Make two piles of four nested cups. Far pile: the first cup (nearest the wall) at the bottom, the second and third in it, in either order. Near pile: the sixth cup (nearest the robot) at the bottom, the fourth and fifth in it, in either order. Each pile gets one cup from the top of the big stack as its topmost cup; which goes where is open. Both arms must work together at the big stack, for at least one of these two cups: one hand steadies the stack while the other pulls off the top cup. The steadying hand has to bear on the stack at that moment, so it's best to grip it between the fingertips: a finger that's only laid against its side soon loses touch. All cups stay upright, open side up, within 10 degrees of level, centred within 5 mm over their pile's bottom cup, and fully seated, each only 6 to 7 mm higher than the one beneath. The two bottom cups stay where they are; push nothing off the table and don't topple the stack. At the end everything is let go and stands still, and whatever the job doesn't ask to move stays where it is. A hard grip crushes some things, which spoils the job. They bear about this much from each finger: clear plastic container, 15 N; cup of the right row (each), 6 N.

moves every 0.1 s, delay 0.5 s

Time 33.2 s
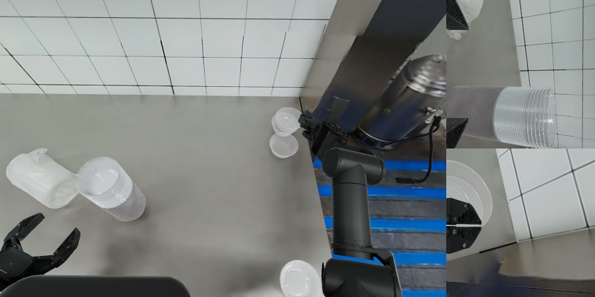C557 R578671395497552586597523490004e565630257 L397656297532525591594502466109e393610160

R498497503
R498498502
R498497502
R498497502
R498497502
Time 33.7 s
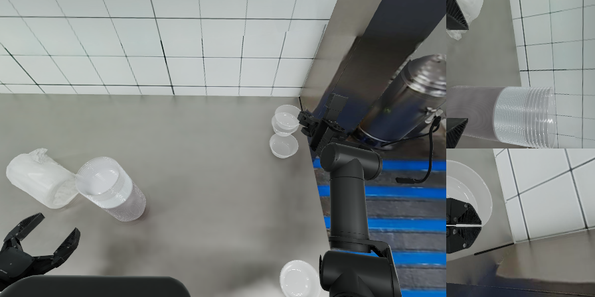C557 R577672397497552586597523490004e564629260 L397656297532525591594502466109e393610160

R499498501
hold
hold
hold
R499508501
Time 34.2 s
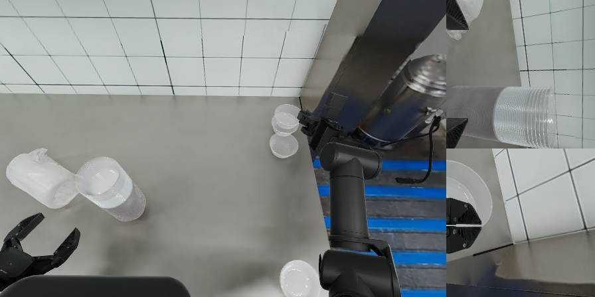C557 R577671398497551586597523490004e563629260 L397656297532525591594502466109e393610160

R499515501
R498525500
R498528500
R498522499
R499514499
R501505501500500499514
R500502500500500499514
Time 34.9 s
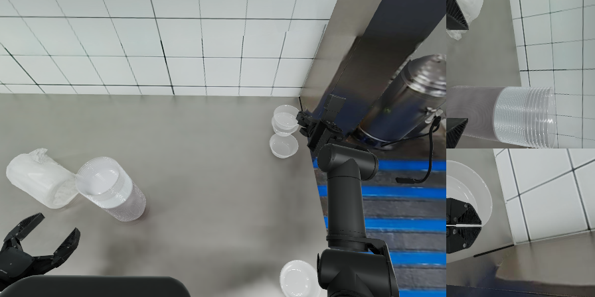C557 R577677399497551586597523490004e562629261 L397656297532525591594502466109e393610160

R500500500500500500511
hold
hold
hold
hold
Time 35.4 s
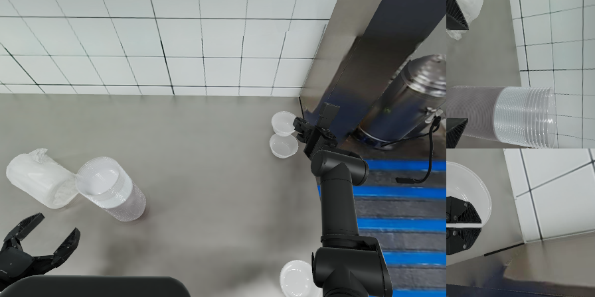C557 R576682398497551586597522490015e560629262 L397656297532525591594502466109e393610160

R500496500
R500492500
R500486493
R501485485
R500491474
R498496466
R499502471
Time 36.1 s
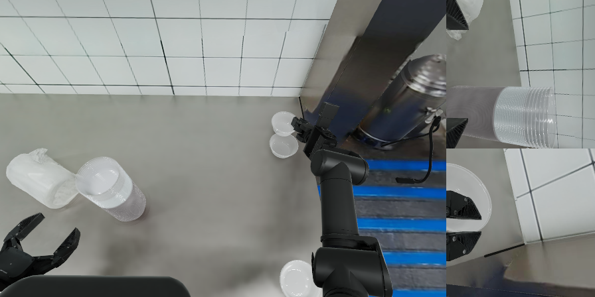C557 R575681399496552586597522491017e561630260 L397656297532525591594502466109e393610160

R499503470
R498502467
R499504466
R500504479e498509481
R500503483e497508485
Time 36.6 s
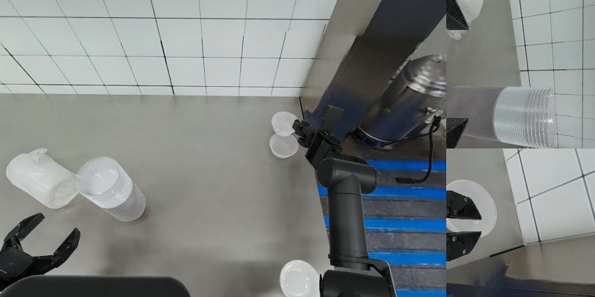C557 R574676387497551586597522490017e565636249 L397656297532525591594502466109e393610160

R498500483
R498503482
R499502485
R500501488
R501501490
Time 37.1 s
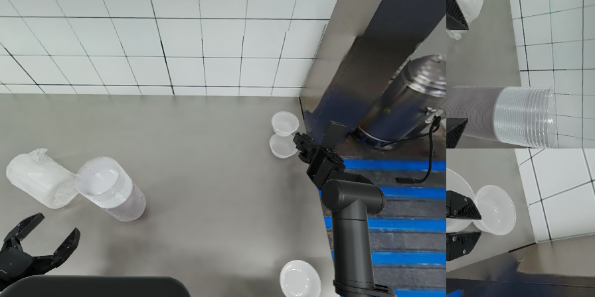C557 R573677375497551586597522491017e566641237 L397656297532525591594502466109e393610160

R501501492
R501501493
R501500493
R501500492
R501500493
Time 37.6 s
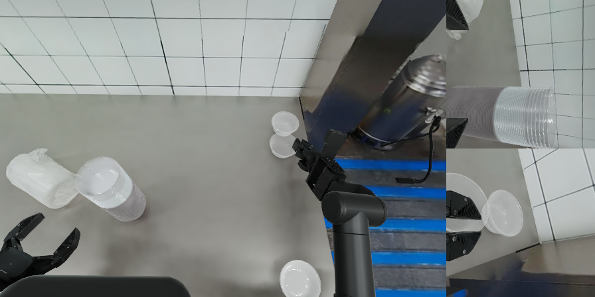C557 R571677368496551586597523491017e566643230 L397656297532525591594502466109e393610160

R502501496
R502500498
hold
hold
hold
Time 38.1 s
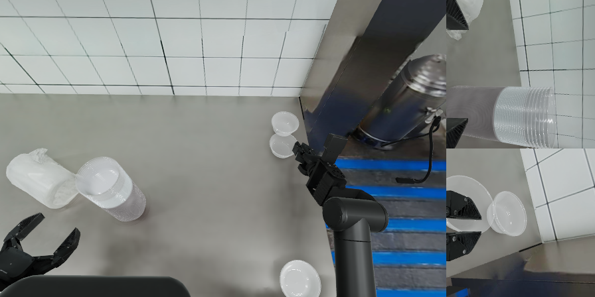C557 R571677365496551586597523491017e566644227 L397656297532525591594502466109e393610160

hold
hold
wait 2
R501504506 L504504501500501500500
R501508513 L507507502500503500500
R499512518 L514515505500506499500e474501512
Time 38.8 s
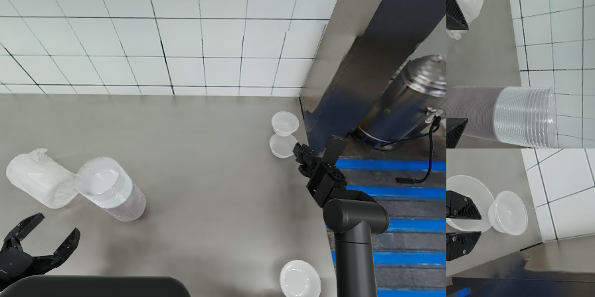C557 R571677364497551586597522490017e566644228 L397656297532525591594502466109e391610160

R498515519 L520521507500508499500e468504517
R498512514 L525526506498510499500
R498507508 L526526508499510499500
R498503506 L522522508500509500500
R497503503500500500488 L521521507500508499500
R497501502500500500488 L522521507500508499500
R497492501500500500492 L517517506499506500500
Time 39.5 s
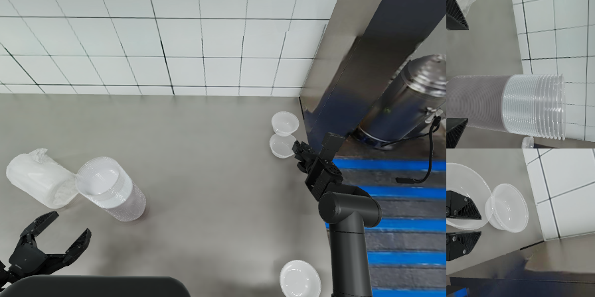C557 R573684371497552585597522490017e565643232 L405664299542525587590501456109e384613166

R498483501 L511511505500505500500
R499470505 L505505502
R502463509 L501502501
R502468509
R504478520
